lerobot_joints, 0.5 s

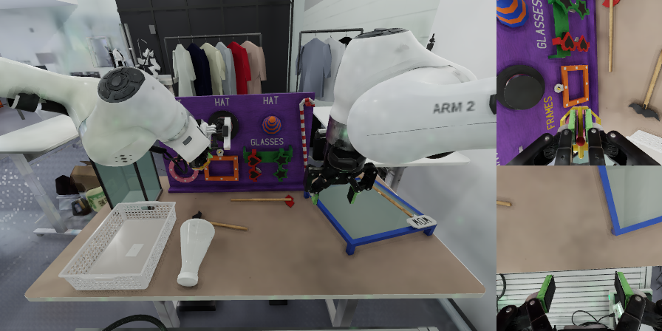R joints 32 -35 3 -143 -5 117 38, 344 -200 227, 18 0 -98, 0 -100 0, 76. L joints -25 -19 -4 -139 37 164 36, 518 119 281, 71 -19 -68, -68 4 -73, 9. Camera -74 -17 558, 88 2 -48, 1 -100 -4
{"right_j1.pos": 32.4, "right_j2.pos": -34.6, "right_j3.pos": 2.7, "right_j4.pos": -143.3, "right_j5.pos": -4.8, "right_j6.pos": 116.6, "right_j7.pos": 37.7, "right_grip.pos": 93, "left_j1.pos": -25.0, "left_j2.pos": -19.4, "left_j3.pos": -4.0, "left_j4.pos": -139.4, "left_j5.pos": 37.4, "left_j6.pos": 164.0, "left_j7.pos": 36.3, "left_grip.pos": 12}

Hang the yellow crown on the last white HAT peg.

{"right_j1.pos": 32.9, "right_j2.pos": -31.2, "right_j3.pos": 4.4, "right_j4.pos": -140.3, "right_j5.pos": -4.1, "right_j6.pos": 117.0, "right_j7.pos": 39.6, "right_grip.pos": 94, "left_j1.pos": -29.3, "left_j2.pos": -24.4, "left_j3.pos": 8.9, "left_j4.pos": -144.8, "left_j5.pos": 41.8, "left_j6.pos": 172.7, "left_j7.pos": 61.4, "left_grip.pos": 0}
